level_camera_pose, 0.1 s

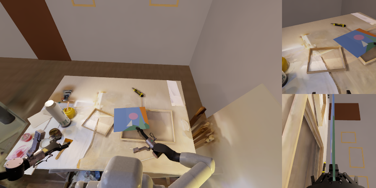R -13 1015 507, -65 6 75, -4 -100 5, 4. L -480 828 323, 34 57 75, 91 1 -41, 71. Camera 1093, 2 75 66, 100 -2 0
R497754377435506575496400505004 L380707331534557575591501459071

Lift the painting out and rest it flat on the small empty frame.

R487753377432506573497400505000
